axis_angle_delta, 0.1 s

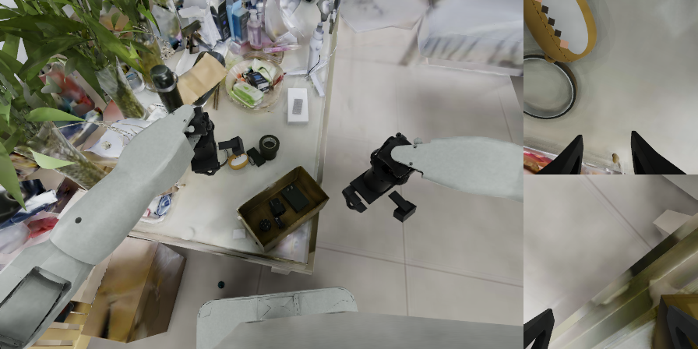R 391 -242 519, 0 0 -100, -50 87 -1, 89. L 524 164 502, 1 -1 -100, -100 -9 -1, 39. Base. Head -6 63. Camera 162 52 1158, 44 -5 -90, -10 -100 1

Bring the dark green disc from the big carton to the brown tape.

right rotation: 0.62 0.31 0.72 0.2; gripper: 9.0
left position: -4.2 3.0 -0.1; rotation: 0.66 0.31 -0.68 1.4; gripper: 3.9
base: 0.0 0.0 0.1
